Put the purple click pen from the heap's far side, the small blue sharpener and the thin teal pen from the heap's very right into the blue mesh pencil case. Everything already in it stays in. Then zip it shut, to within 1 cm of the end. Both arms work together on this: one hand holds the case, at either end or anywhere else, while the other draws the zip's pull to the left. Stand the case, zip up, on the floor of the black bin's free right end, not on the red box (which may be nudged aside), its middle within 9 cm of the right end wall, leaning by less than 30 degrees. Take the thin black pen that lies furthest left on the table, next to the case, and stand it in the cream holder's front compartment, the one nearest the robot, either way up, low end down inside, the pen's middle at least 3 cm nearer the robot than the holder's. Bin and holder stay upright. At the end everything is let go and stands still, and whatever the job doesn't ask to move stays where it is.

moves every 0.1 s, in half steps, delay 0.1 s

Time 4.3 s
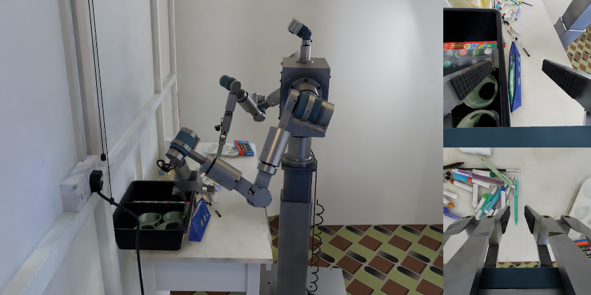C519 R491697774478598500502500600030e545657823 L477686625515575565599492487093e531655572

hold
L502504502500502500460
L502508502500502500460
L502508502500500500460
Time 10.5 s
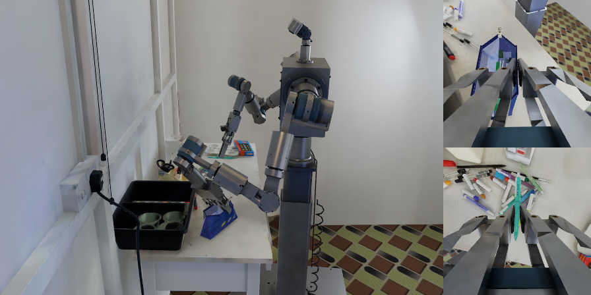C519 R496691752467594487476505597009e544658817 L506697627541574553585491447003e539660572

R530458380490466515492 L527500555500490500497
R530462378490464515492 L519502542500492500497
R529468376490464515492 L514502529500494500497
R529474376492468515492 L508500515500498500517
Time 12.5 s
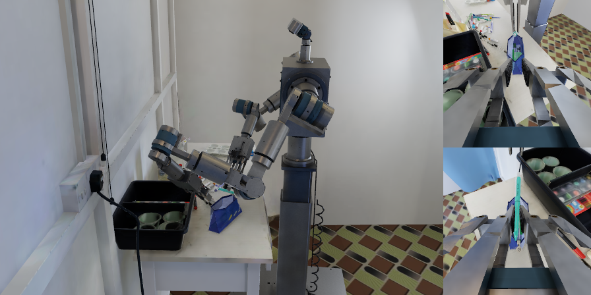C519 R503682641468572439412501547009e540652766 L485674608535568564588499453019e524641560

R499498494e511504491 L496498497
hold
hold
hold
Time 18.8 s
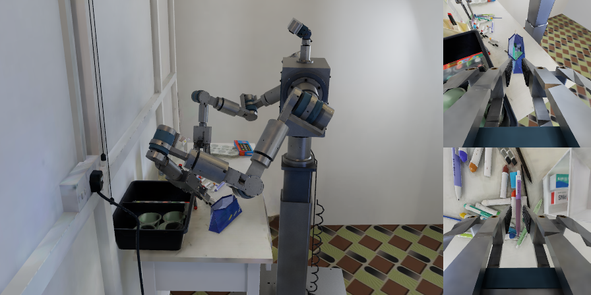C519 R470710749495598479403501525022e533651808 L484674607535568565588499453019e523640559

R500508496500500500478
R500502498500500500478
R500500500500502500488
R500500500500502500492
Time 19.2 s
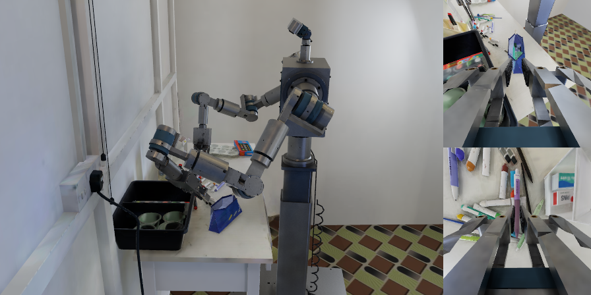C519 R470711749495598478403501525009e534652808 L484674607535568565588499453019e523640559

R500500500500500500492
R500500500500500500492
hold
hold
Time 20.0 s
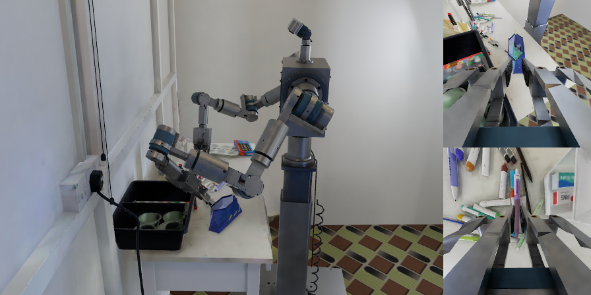C519 R470711749495598478403501526009e534652808 L484674607535568565588499453019e523640559

hold
hold
hold
hold
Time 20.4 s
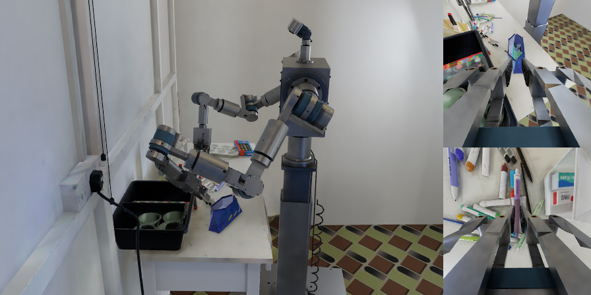C519 R470711749495598478403501526009e534652808 L484674607535568565588499453019e523640559

hold
hold
hold
hold
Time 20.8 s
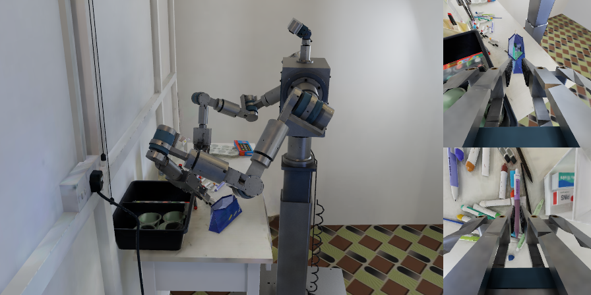C519 R470711749495598478403501526009e534652808 L484674607535568565588499453019e523640559

hold
hold
hold
hold
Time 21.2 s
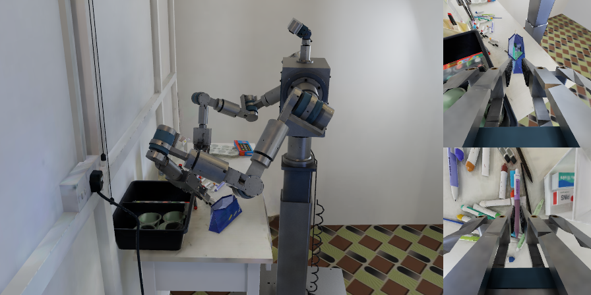C519 R470711749495598478403501526009e534652808 L484674607535568565588499453019e523640559

hold
hold
hold
hold
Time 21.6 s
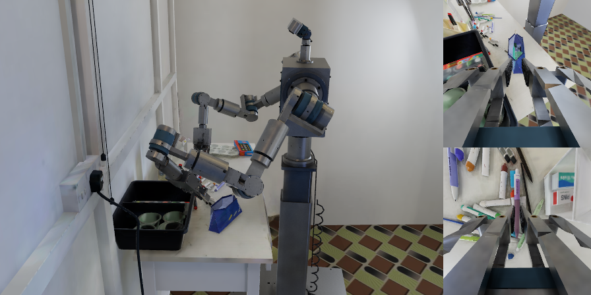C519 R470711749495598478403501526009e534652808 L484674607535568565588499453019e523640559

hold
hold
hold
hold
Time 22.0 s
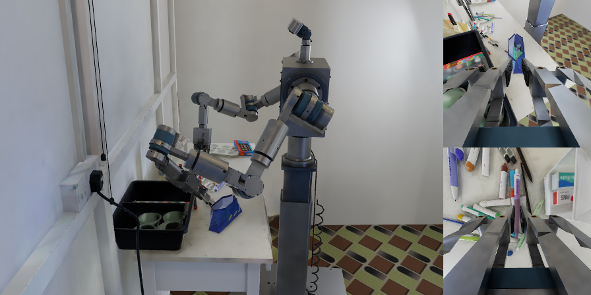C519 R470711749495598478403501526009e534652808 L484674607535568565588499453019e523640559

hold
R500480500
R500460500
R508444499
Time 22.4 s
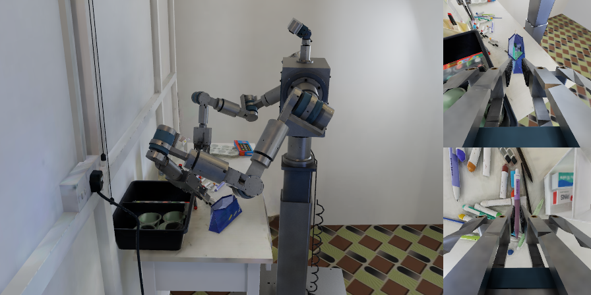C519 R470710749495598479403501526009e533652808 L484674607535568565588499453019e523640559

R516436498
R530438468494502503492
R543440440488504503492e512516466
R554448413483504506492e525528453
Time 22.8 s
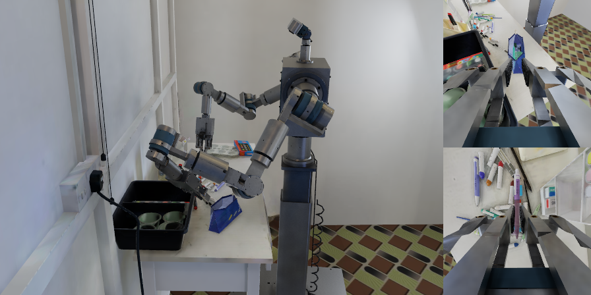C519 R474696745493597476404500527009e532650806 L484674607535568565588499453019e523640559

R558454396481506508492
R561458390481506508492
R559458388479508507492
R557462386479508507492
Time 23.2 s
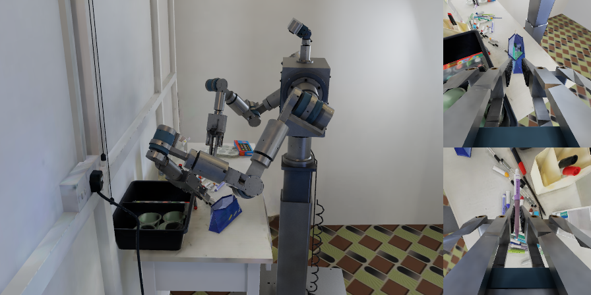C519 R486686723487592464405499533009e538656795 L484674607535568565588499453019e523640559

R557464386479506509492
R556470382481506508492
R554476381481506506492
R554480379481506506492
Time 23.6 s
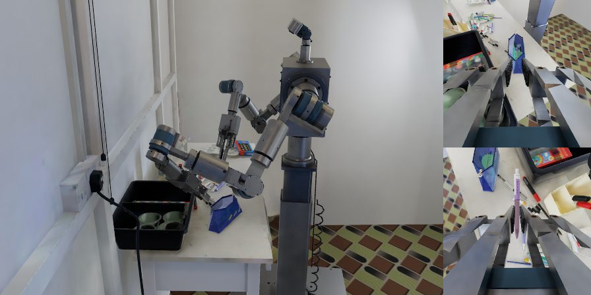C519 R496680702480586453407499538009e545661785 L484674607535568565588499453019e523640559

R554482379481506508492e532514464
R552484379481506508492e527510471
R548484379483506508492
R526492384487504506492
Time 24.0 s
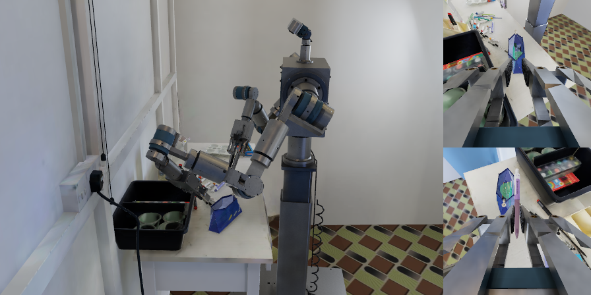C519 R507677677473577443410500543009e552664776 L484674607535568565588499453019e523640559

R507500390489504505492
R484510401494502503492e478476466
R468516405e456462467
R460514420
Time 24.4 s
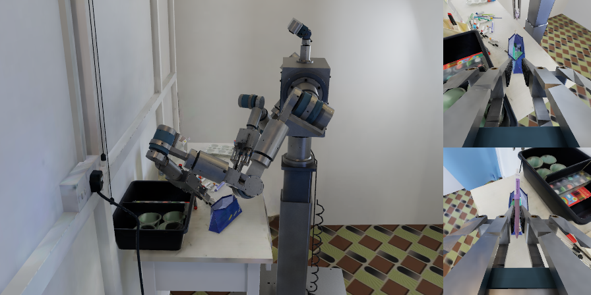C519 R508678651469572438411501546009e554661766 L484674607535568565588499453019e523640559

R467512429
R476510451
R482504466
R490502485
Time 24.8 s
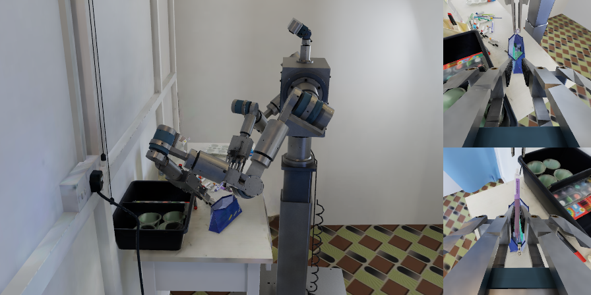C519 R502681638469572438411501546009e546654761 L484674607535568565588499453019e523640559

R496498497
hold
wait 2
R498516500
R498534500
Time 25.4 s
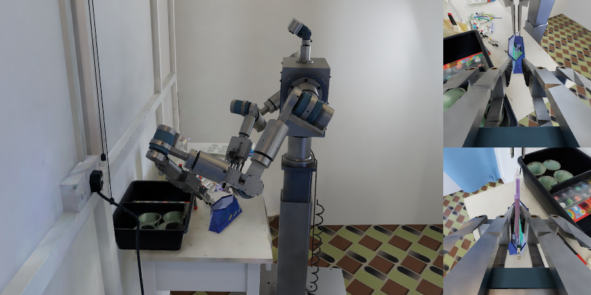C519 R501681637468571438411501546009e542652762 L484674607535568565588499453019e523640559

R500546502
R500552504
R501548506
R503542506
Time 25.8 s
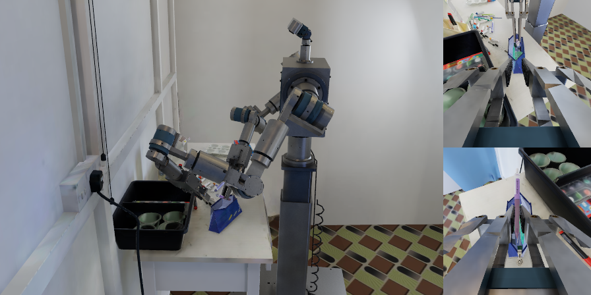C519 R501690637468571437411501546009e544655764 L484674607535568565588499453019e523640559

R505538507e531524506
R505536509e535526506
R505530509
R503524508
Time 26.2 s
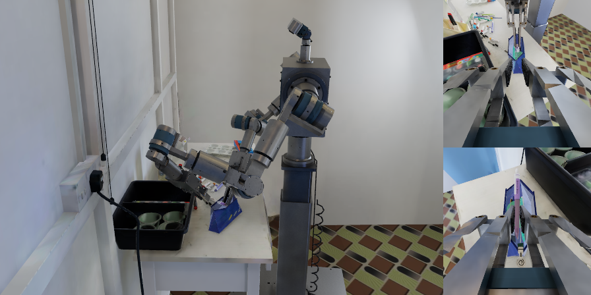C519 R502698639469571437411501546009e549659766 L484674607535568565588499453019e523640559

R502514504500502500514
R500504500500502500510e512506497
R500500500500500500508
hold
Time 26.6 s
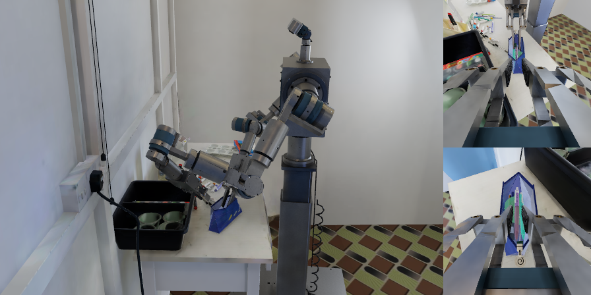C519 R502700640468571438411500546018e551661767 L484674607535568565588499453019e523640559

hold
hold
hold
hold
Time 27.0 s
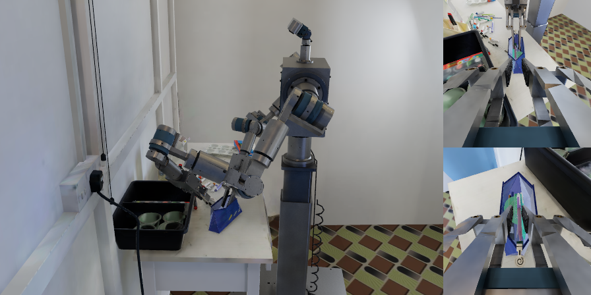C519 R502700640468571438411500546018e551661767 L484674607535568565588499453019e523640559

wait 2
R503478506
R508456513
R513436523
R516424532
R529430561
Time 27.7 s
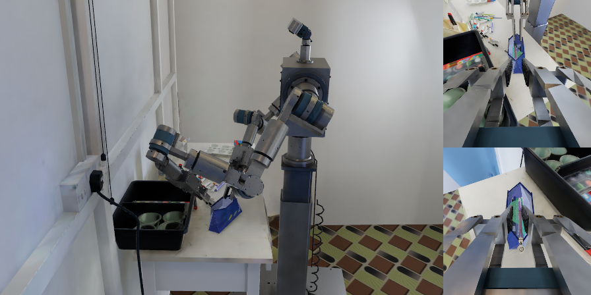C519 R505690643468571438411501546018e550660768 L484674607535568565588499453019e523640559

R541442586
R535462607502504498510
R530472615503508496511
R507490622507522489508
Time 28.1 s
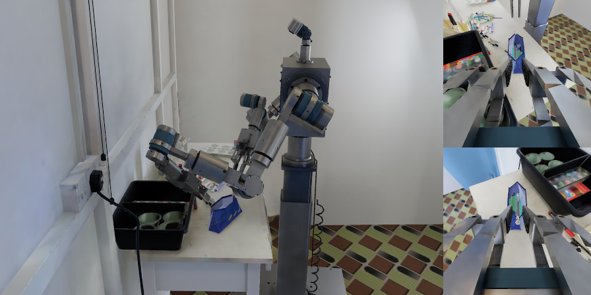C519 R511679658468571438412501547020e549662775 L484674607535568565588499453019e523640559

R485506627512534482500e488498532
R475512628514536480500e481492528
R471512626514534480500
R471514628512536480500
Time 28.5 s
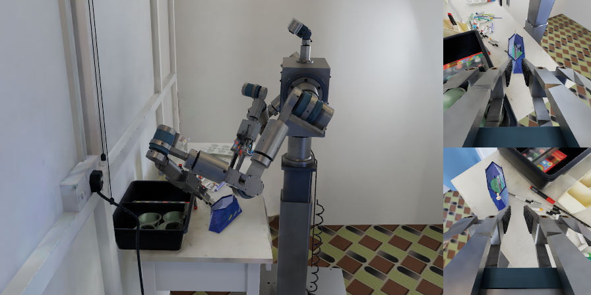C519 R510679688465581453426507567027e547662783 L484674607535568565588499453019e523640559

R471514626512536480500
R471514626514536480500
R473514626514536480500
R473514626512536480500
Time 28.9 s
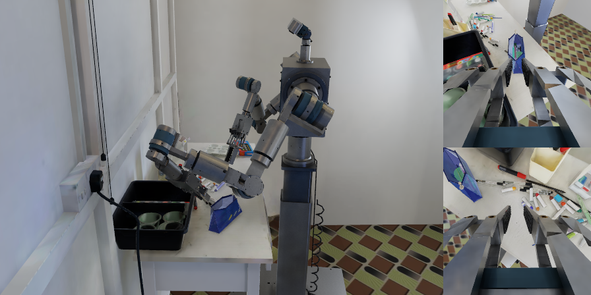C519 R504682715467590470448509585027e545661788 L484674607535568565588499453019e523640559

R471514628512536480500
R471514628512536480500
R471512626514538480500
R473512626514538480500e472476556
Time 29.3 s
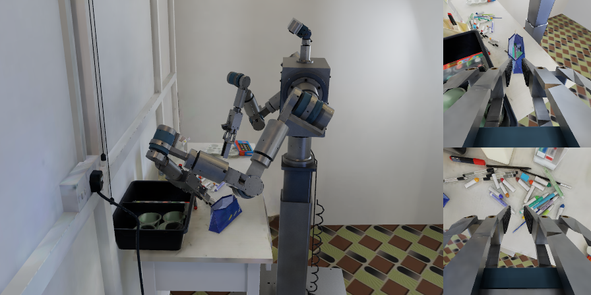C519 R498685741475596486473507596027e541659796 L484674607535568565588499453019e523640559

R473512626512536480500e475474561
R465520615508526485500
R460528600507518491500
R462538569503510496500
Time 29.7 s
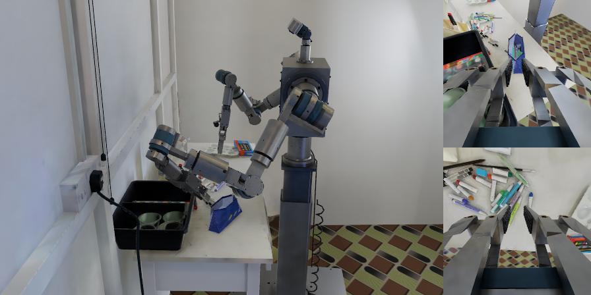C519 R492689766486599499496501600027e538656807 L484674607535568565588499453019e523640559

R467546544
R481542522
R493534509
R498518500
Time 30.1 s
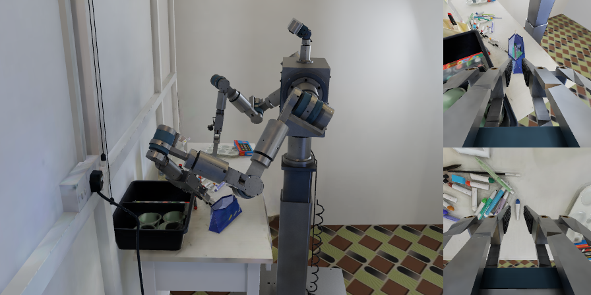C519 R486697775487599500499500600027e541657814 L484674607535568565588499453019e523640559

R500504500
hold
hold
R500520500
R500538502
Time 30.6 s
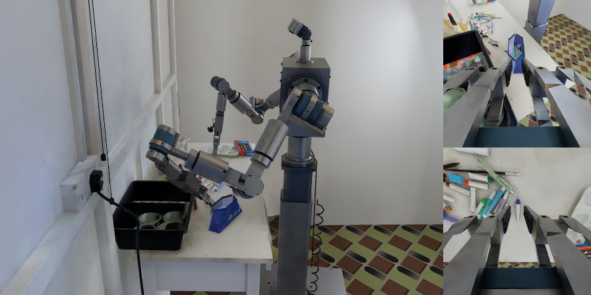C519 R486699774487599500499500600027e543658814 L484674607535568565588499453019e523640559

R500548504
R498550504
R498542502
R498534502
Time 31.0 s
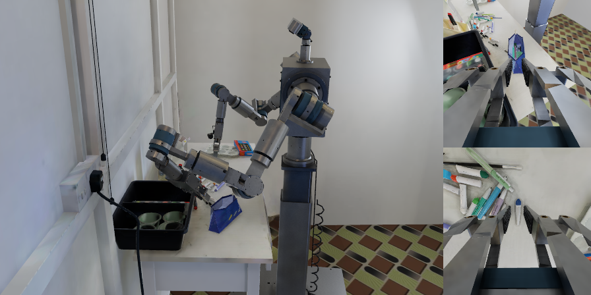C519 R486709775487599499499500600027e547661816 L484674607535568565588499453019e523640559

R498524500
R498518500
R498510500502502500481
R500502500502502500481
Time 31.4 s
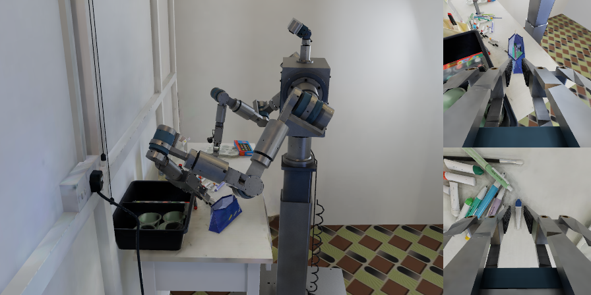C519 R485713775487599500499500600023e550662816 L484674607535568565588499453019e523640559

R500500500500500500488
hold
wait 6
R500480500
R500460498
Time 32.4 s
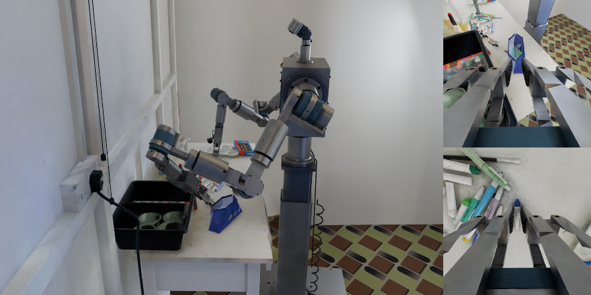C519 R485713775487599501500499600013e549662815 L484674607535568565588499453019e523640559

R492464487500514500490
R487474477500528500490
R484486464500542500490
R478496454500550500490
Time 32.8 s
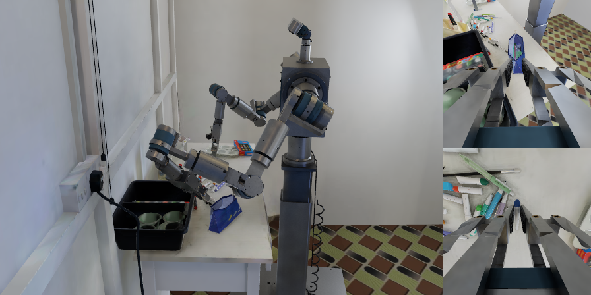C519 R483707772488599503515499599013e545660810 L484674607535568565588499453019e523640559

R481498456500544500490
R483498462500538500490
R487500473500528500490
R492502483500520502490
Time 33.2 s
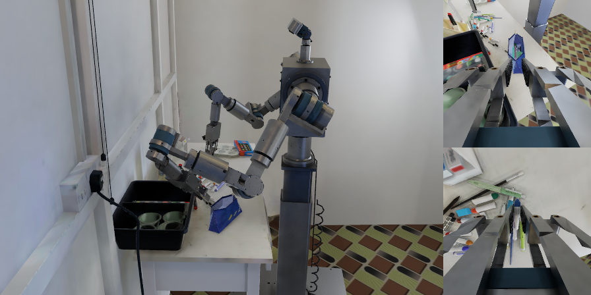C519 R480707765489599506544499590013e541659799 L484674607535568565588499453019e523640559

R495510491500512502490
R497516494
R500516498
R500516500
